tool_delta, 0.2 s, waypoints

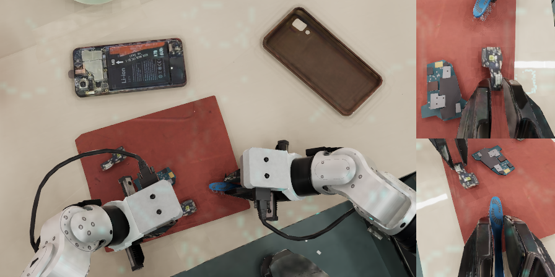R 32 903 178, -83 56 0, 2 3 100, 11. L -52 906 137, 61 76 21, 35 -3 -94, 10. Camera 933, 0 97 26, 100 0 0

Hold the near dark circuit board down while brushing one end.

R503502498500502499489 L505489504485499521490
